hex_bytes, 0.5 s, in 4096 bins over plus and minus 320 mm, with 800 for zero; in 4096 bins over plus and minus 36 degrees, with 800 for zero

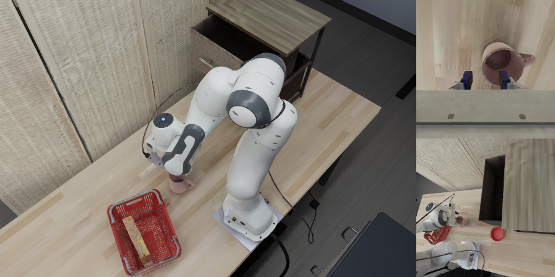R -146 1185 720, 0 100 0, 81 0 -58, 43. Camera 1315, 0 81 59, 100 0 0

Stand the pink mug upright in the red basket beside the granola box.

7FF7FC7FF800800800729
